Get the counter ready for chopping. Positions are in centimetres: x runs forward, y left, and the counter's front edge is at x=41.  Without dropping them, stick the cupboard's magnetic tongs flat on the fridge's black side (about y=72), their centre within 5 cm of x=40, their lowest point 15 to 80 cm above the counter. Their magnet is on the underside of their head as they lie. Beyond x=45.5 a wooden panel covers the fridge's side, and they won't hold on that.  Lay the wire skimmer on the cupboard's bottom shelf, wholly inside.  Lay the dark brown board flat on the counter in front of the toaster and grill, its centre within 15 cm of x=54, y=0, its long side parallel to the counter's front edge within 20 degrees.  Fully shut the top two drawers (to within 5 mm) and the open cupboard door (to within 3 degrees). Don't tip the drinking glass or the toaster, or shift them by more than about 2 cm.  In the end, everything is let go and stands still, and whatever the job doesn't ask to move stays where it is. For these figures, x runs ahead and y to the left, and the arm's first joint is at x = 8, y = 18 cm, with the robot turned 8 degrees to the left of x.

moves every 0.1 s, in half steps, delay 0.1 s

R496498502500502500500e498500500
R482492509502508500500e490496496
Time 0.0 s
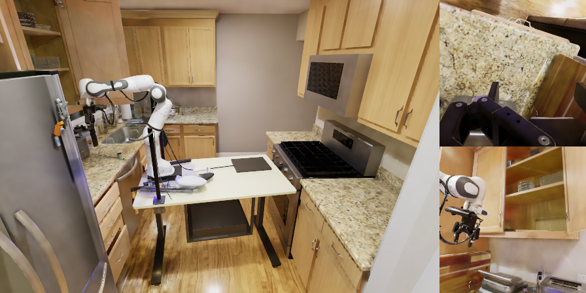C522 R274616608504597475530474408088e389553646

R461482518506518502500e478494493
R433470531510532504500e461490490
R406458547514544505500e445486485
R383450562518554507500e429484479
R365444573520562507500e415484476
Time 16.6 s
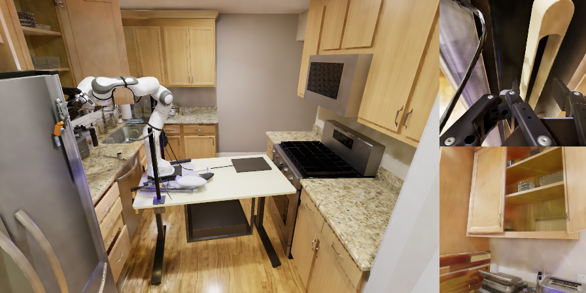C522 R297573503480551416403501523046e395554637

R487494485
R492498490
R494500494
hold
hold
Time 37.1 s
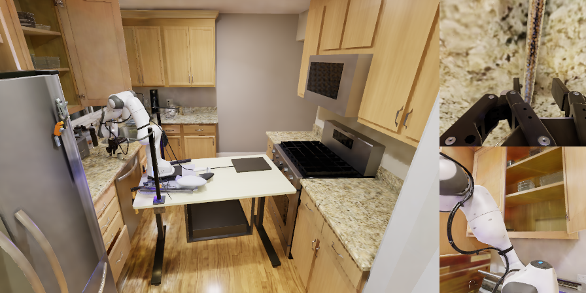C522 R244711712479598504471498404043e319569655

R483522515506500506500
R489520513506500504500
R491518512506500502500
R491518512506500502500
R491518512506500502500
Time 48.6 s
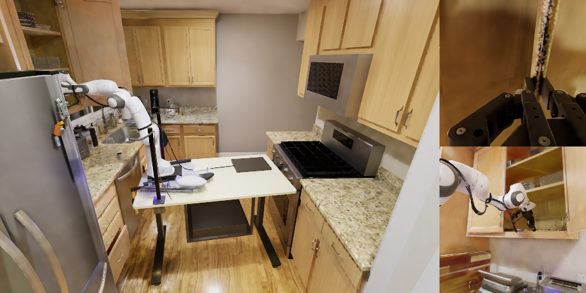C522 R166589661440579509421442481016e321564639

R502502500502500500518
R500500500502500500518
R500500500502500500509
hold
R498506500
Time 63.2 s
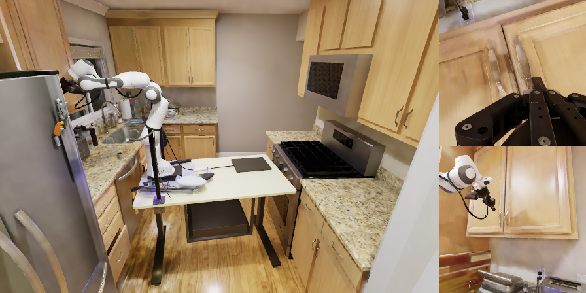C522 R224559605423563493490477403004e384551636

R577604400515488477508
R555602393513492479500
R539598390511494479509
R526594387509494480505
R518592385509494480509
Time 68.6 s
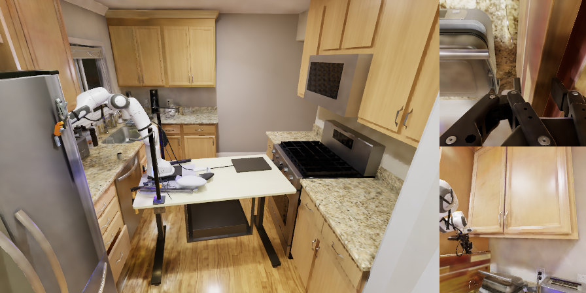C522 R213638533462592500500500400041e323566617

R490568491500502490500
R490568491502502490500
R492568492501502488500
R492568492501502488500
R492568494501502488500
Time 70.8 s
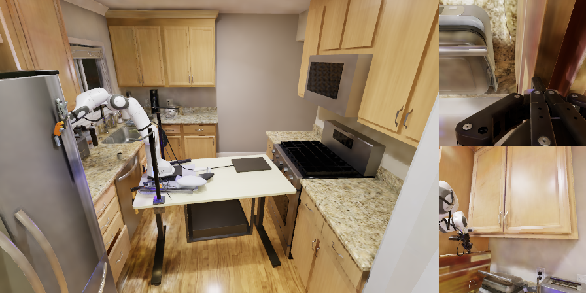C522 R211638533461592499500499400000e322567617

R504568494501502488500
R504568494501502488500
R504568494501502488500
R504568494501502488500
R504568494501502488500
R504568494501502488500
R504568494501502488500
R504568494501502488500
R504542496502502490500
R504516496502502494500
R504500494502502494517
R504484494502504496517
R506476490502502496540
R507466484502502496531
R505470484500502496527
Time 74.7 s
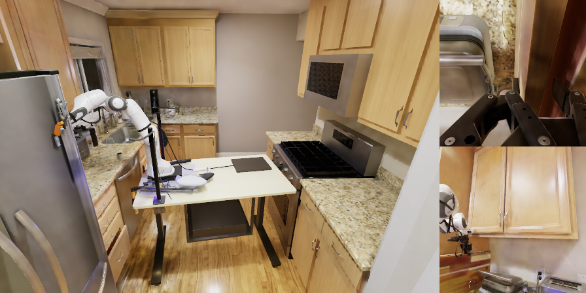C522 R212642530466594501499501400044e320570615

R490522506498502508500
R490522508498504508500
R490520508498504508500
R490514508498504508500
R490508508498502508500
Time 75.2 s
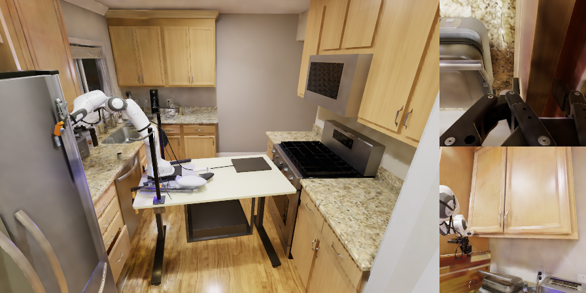C522 R212645530466594500500500400044e319570615

R490504508500502508500
R490504508500502508500
R490504508500502508500
R492504508500502508500
R496502508500502506500
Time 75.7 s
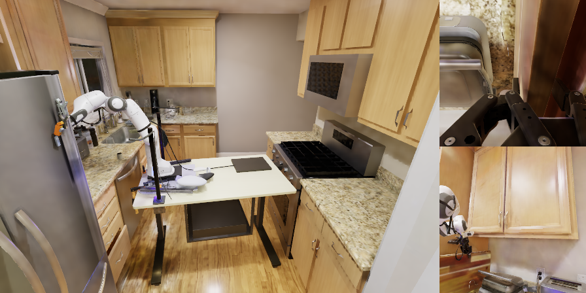C522 R211646530465594500499500400044e319570615

R500498506
R502494506
R504492506
R504492504
R504496504
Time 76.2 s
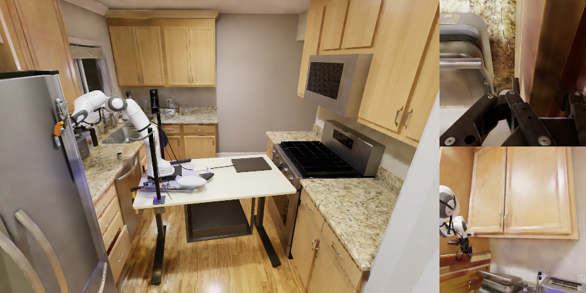C522 R211646531463593500499500400044e319570615

hold
hold
hold
hold
R498500498500500500460
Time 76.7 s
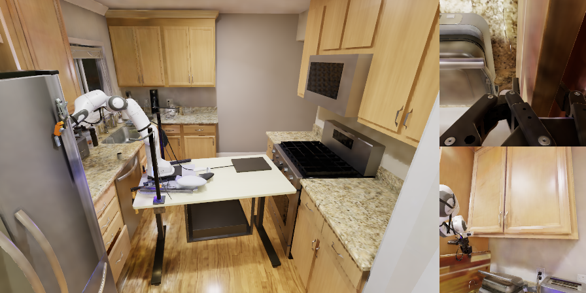C522 R211646532463593501498500400044e320569616

R498500498500500500460
R498500498500500500460
R498500498500500500470
R498500498500500500476
R498500498500500500476
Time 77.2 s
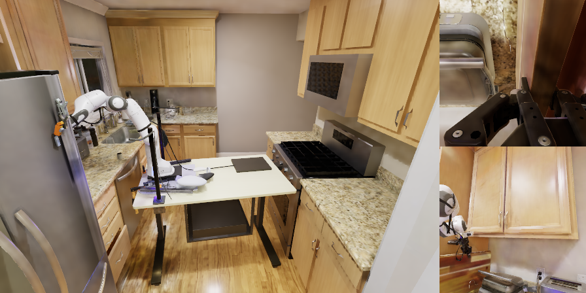C522 R211646532462593501498500400024e320569615

R498500498500500500476
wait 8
R498494498
R498488498
R498482498
R498474498
R498468498
R498462498
R498456498
R498450498
R498444498
R498436500
R498436500
R498438498
R498438498
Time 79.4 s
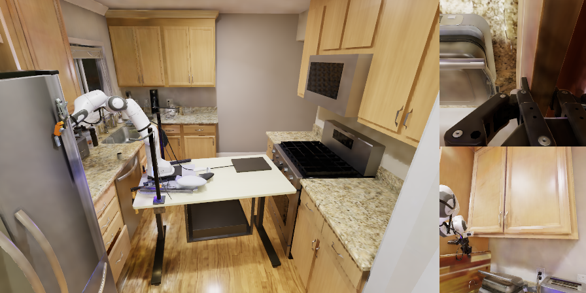C522 R211646532463593502498501400024e320569615

R498438496
R498436496
R498438496
R498438494
R496440490496498504490
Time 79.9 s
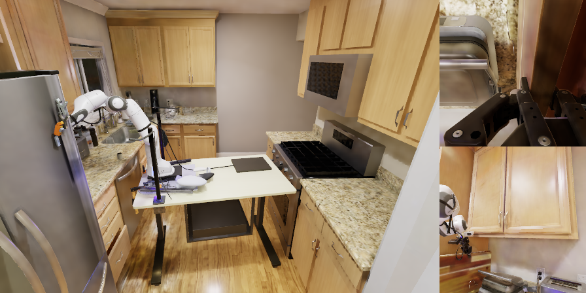C522 R212645533465593503497502400024e320569615

R496450490496498504490
R498466496
R502484502
R504498508
R504506508
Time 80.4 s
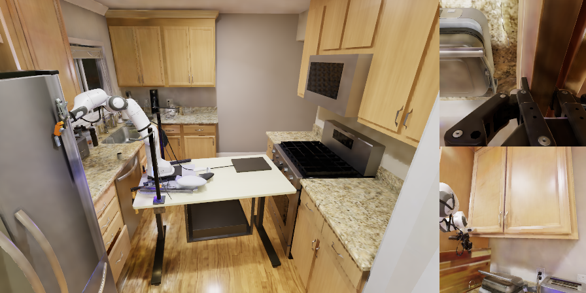C522 R211637531463593500498500400024e320569615

R504508506
R502508504
R502504504
R500502502
hold
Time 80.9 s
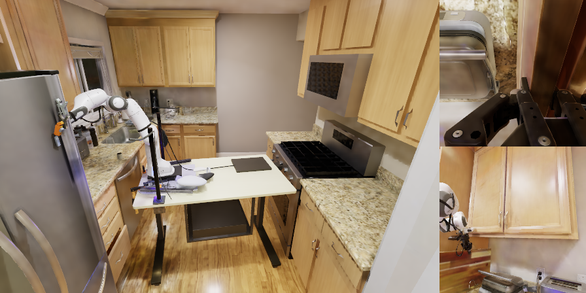C522 R211639531464593501498501400024e321569615

R498496500
R498496500
hold
hold
hold
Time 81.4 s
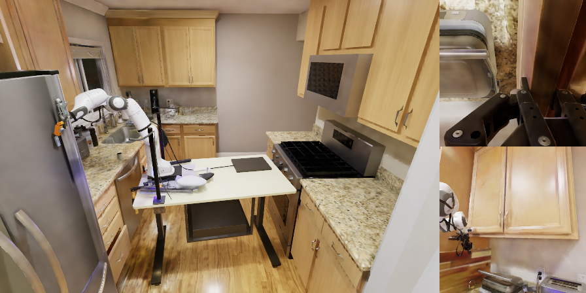C522 R211638532463593501498501400024e321568615

hold
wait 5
R506500498
R514498499
R536498498
R556496499
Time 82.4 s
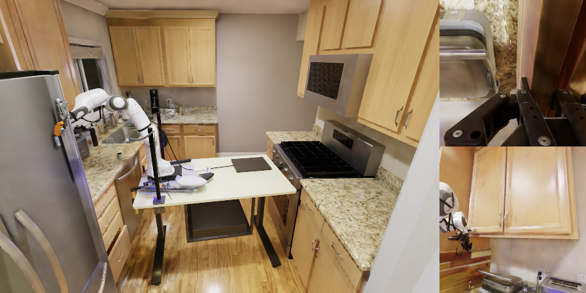C522 R212638531463593501498500400024e323567616

R580494500
R598494501
R592492503
R594492507
R595492509
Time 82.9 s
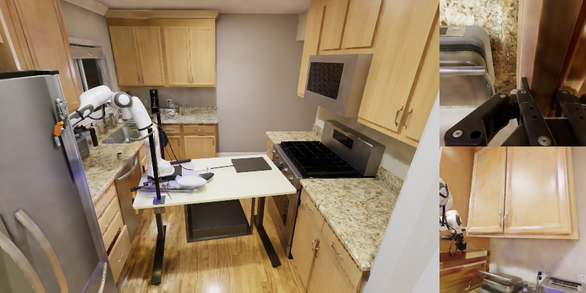C522 R225638530464593500498500400024e330562617

R597490511
R577490512
R579488510
R581488510
R588486508
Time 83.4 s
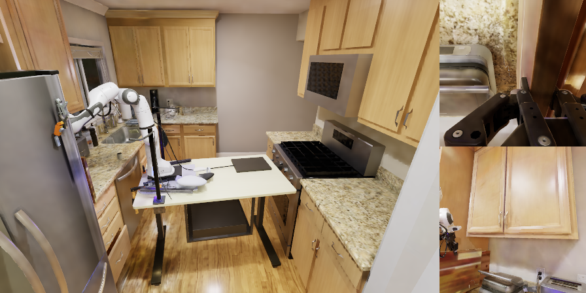C522 R241638530464593501498500400024e341556620

R572484506
R576482506
R580480504
R588480504
R572480502
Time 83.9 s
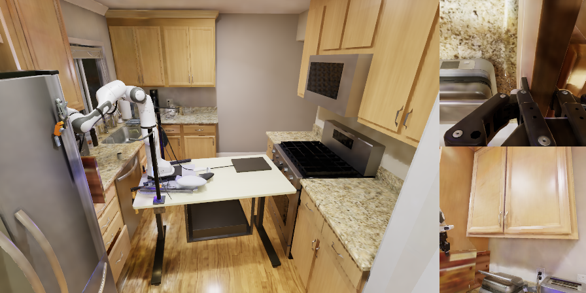C522 R256638530465594501498500400024e353553622

R576478504
R577476510
R585476512498502504490
R565476511
R554476535500508506490
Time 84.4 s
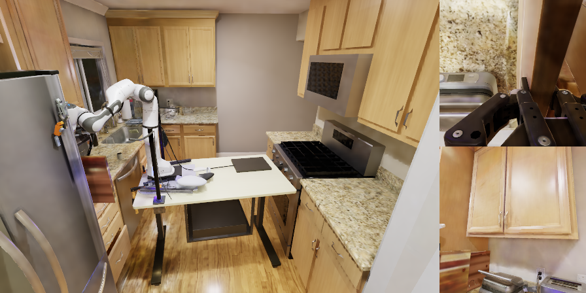C522 R272638531465594501498500400024e366551625

R541476558500512506490
R536476576500516506490
R519474593500518506490
R505474600500518506490
R493474602502518506490
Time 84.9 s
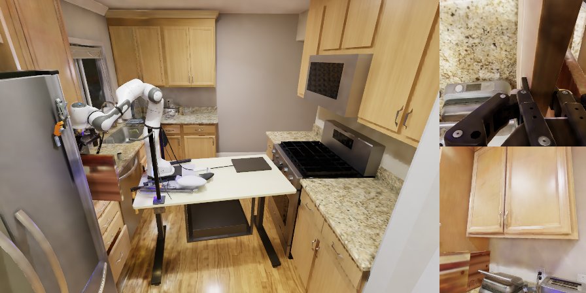C522 R280638542465594503489499401024e379551629

R490474575502512504490
R489474571502512504490
R489476571502512502490
R488476581502514502490
R489476563502510502490
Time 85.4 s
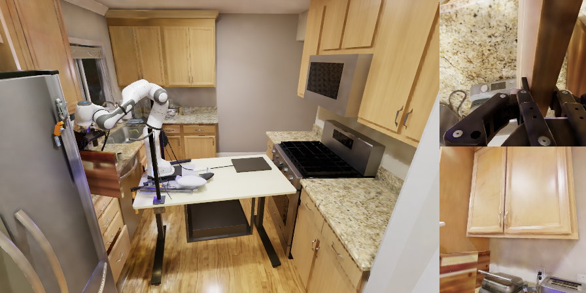C522 R278637559464593507477499403024e388552634

R485474569504512502490
R484474575504514502490
R478474585504516502490
R481474569504512502490
R476474573506514500490
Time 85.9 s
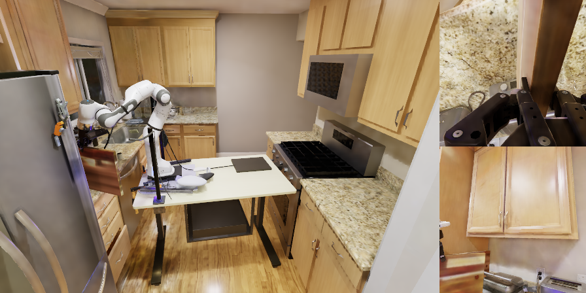C522 R276638573465593510466498406024e394554637

R474474575506518500490e510504500
R468472586506520500490
R471472567506516502490
R463472572508518504490
R460470576510522504490
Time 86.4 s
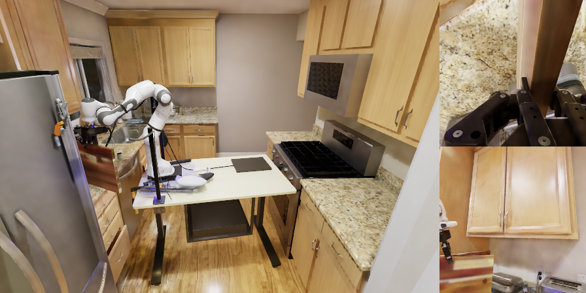C522 R273638588468594513454497411024e396555638

R452470586510526504490
R459470570510520504490
R454470574512520503490
R452472576512524501490
R446472585512528501490
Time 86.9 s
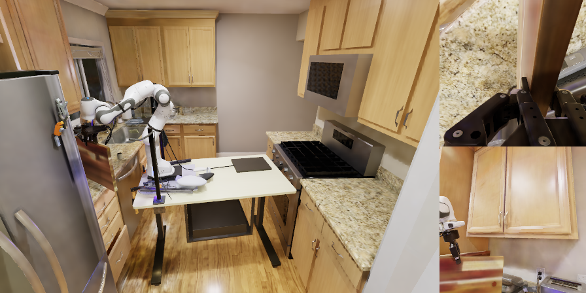C522 R268638599470594517443496418024e396555636

R451474566512522499490
R445474569512520499490
R439474569510522500490
R430472578510526498490
R435472561510520498490
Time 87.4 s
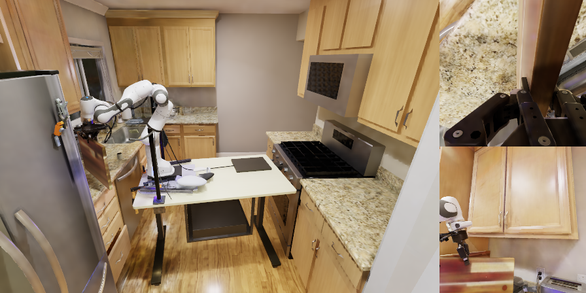C522 R264638613472594521431496428024e394554634

R431472565510520498490
R429472568510522498490
R424474576510526498490
R433474561512520497490
R429474568512520495490
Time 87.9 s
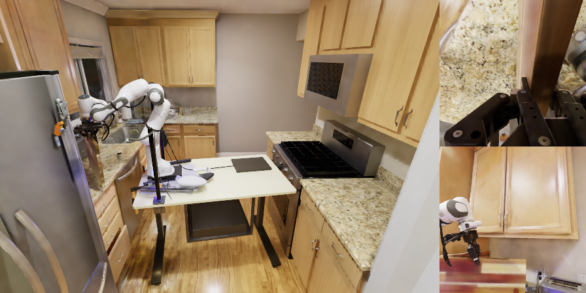C522 R256637626476594525421495439024e388552632

R427476572512520495490
R422476580510524496490
R433476565510518496490
R429478570510518496490
R430480574510520496490
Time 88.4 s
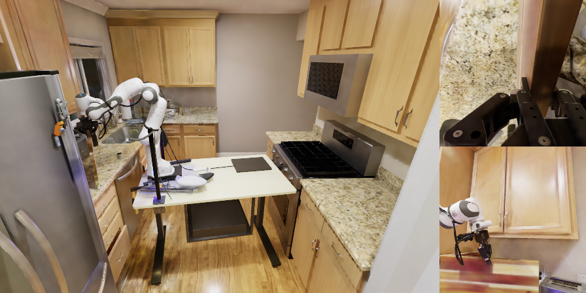C522 R248637639479594528413495451024e378551632

R426482580510524496490
R422484590510524496490
R421486596510526496490
R424486592510524496490
R427488594510524496490
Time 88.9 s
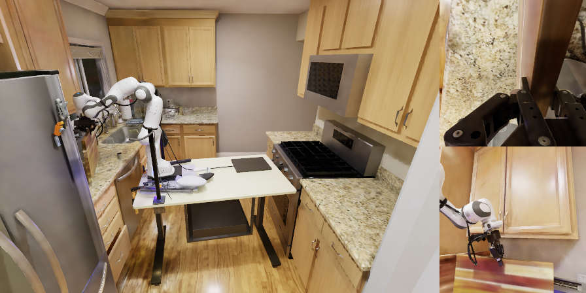C522 R240637652483594530407494464024e369550633

R426492592510524496490
R432492585510522496490
R434496587508522498490
R434496591508522498490
R440498583508518498490
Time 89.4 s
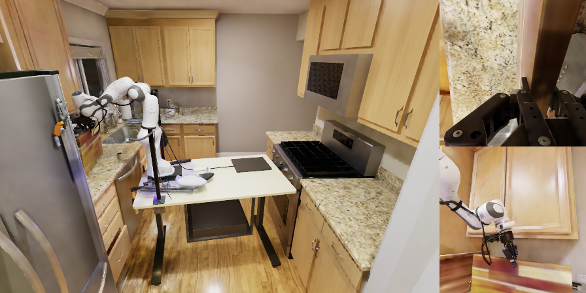C522 R232637667486594532403493479024e359550637

R438498587508520500490
R436500587508520500490
R438502581508518500490
R445516569508514500490
R453526554508510500490
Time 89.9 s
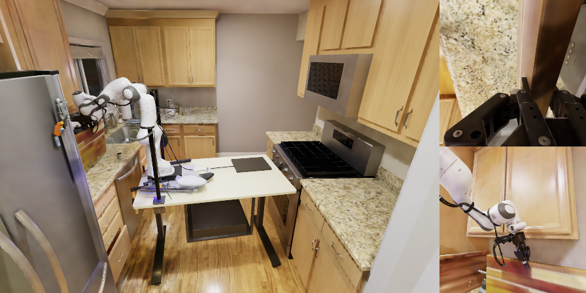C522 R226638681488594533401490492024e351552640

R460534540508506500490
R463528528508504498490
R469526518508502498490
R473520513508500498490
R475518511508498500490
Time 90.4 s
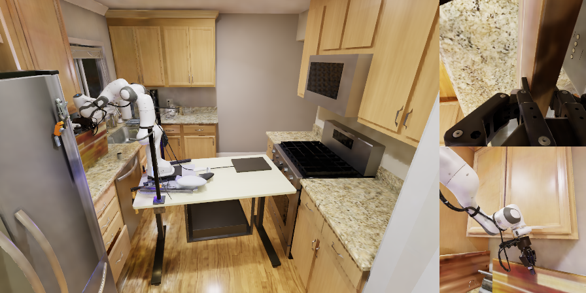C522 R224644686489594534401489498024e346553642

R479518511508498500490
R481522511508498498490
R485526511508498498490
R487528511508496498490
R487524511506496498490
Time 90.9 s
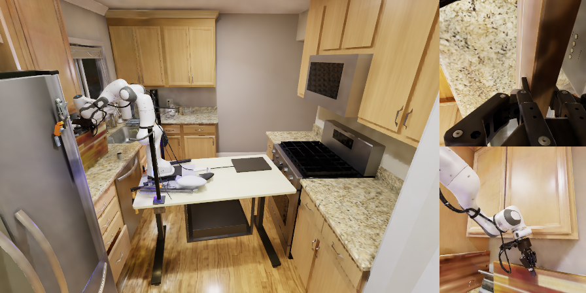C522 R223646686488593534401488498024e345553643

R489522511506498496490
R490522508506498496490
R490522508506498496490
R490522508506498496490
R490522508506498496490
R490522508506498494490
R492522506504498494490
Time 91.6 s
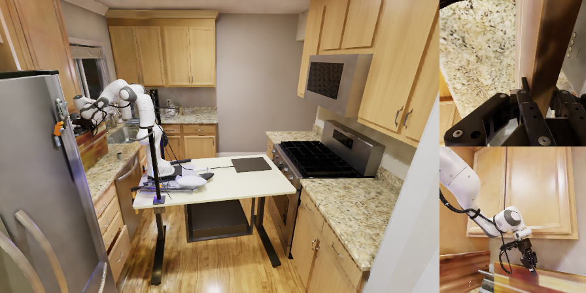C522 R222646687487593536401487497024e344553643

R494522504502498494490
R496522504
R500522502
R502522502
R504522500
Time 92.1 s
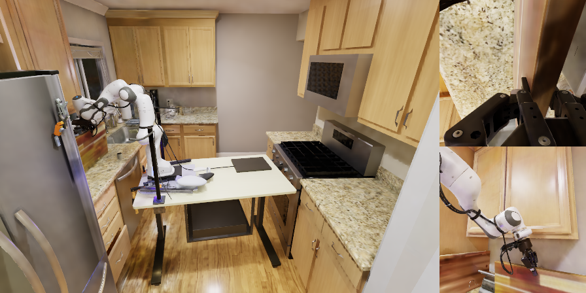C522 R221646688487592537401487496024e343554643

R506522500
R506522500
R508522500
R508522500
R508522500
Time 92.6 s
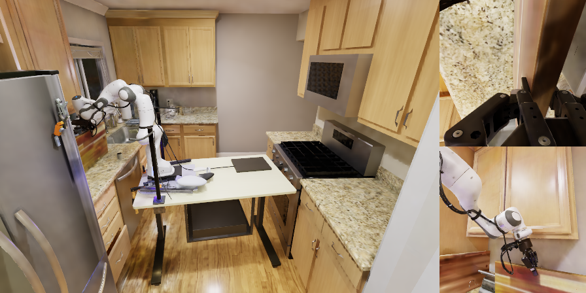C522 R220646688487592538401488496024e343554643

R508522500
R512522499494500496490
R514522499490500498490
R522522499476498501490
R530522497464496504490
R538520496454494506490
R544520496452494508490
R550520496452494510490
R556518493453492512490
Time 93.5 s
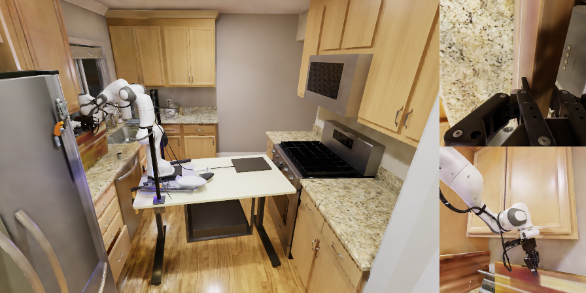C522 R223646688484598514401484496024e345553645

R562520491453492514490
R566522489453490516490
R569522487455490518490
R571522484455490518490
R573524482455488518490
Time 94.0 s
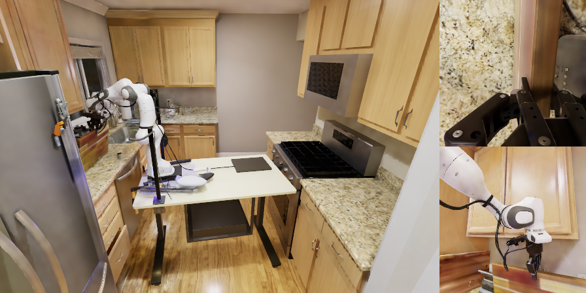C522 R230647689475596488403475495024e349552646

R573524480455488520490
R575528480457488522490
R577532478459486526490
R577534476459486528490
R577532472459486530490
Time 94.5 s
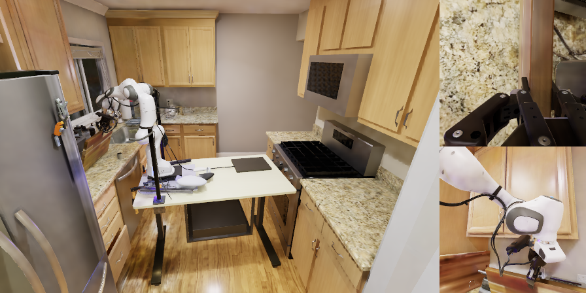C522 R243652690466585460408460494024e354552648

R577534470462488534490
R578536466464486534490
R580542464468486536490
R580546464472488537490
R556532461479492529490
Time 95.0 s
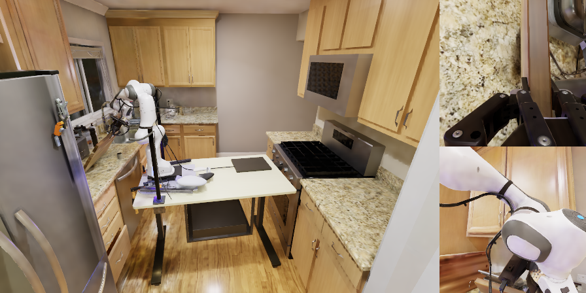C522 R258661692454569444419441494025e355552651

R554532459481492529490
R554532457482492533490
R540520456483494527490
R546528458483494531490
R548532458484496533490
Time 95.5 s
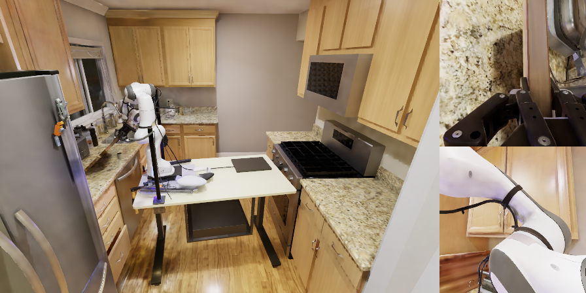C522 R268670692446558439430429494025e353553656

R536520456485496527490
R540526458485498531490
R540532460488498535490
R528520461487500529490
R530528464488500533490
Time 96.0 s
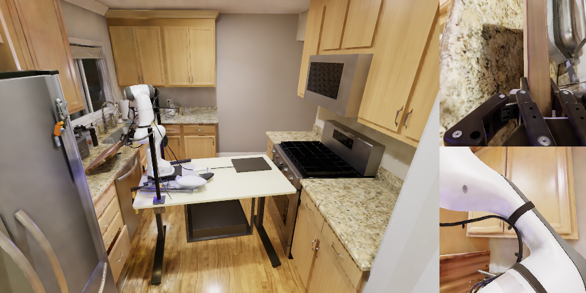C522 R277679691439548436442419494025e349556662

R530536468490500535490
R521522469489500531490
R521528471489502527514
R517532475491502522507
R513540479491502516516
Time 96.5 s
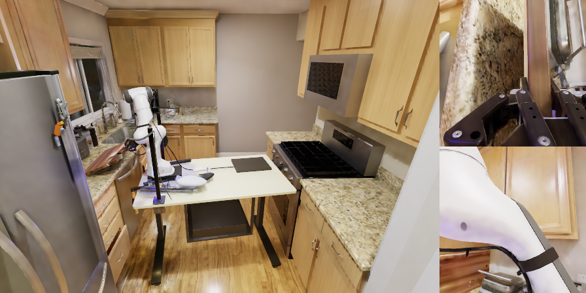C522 R284690689434537435455411495028e341563673

R507540484491502512510
R496530490491506512514
R488522493493506512509
R484514495493508512511
R484512497493508512505
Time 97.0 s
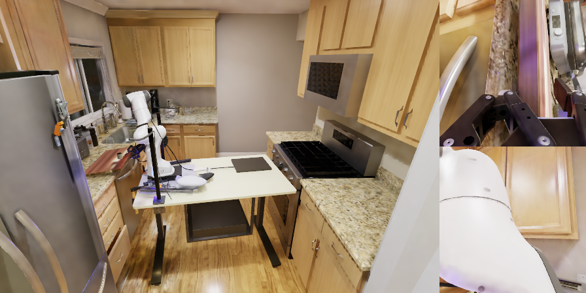C522 R289706687435536433456410494048e333572682

R482510497493508512507
R484510497493510512500
R482494497493510510500
R482490497493510510500
R482484497493510510500
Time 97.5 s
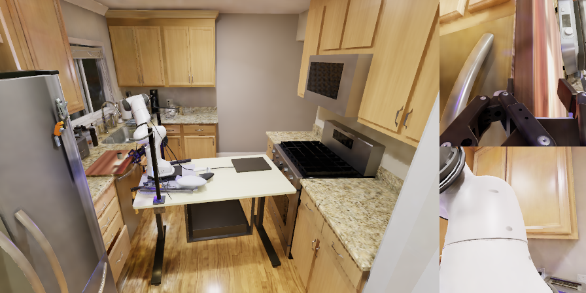C522 R290715687435534432458410495056e329580688

R484492499494508508500
R484494499496508506500
R484500499496508506506
R486504497498508504506
R488510497498508504505
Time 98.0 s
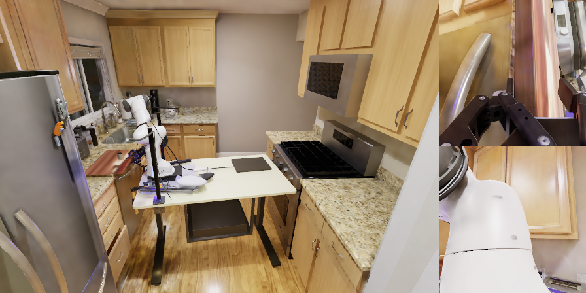C522 R289716687434532432459409497062e329582690

R490512496498508504500
R492514496498510504500
R492508496498510504500
R490502496498510502500e490506498
R490496498498508502500e490502494
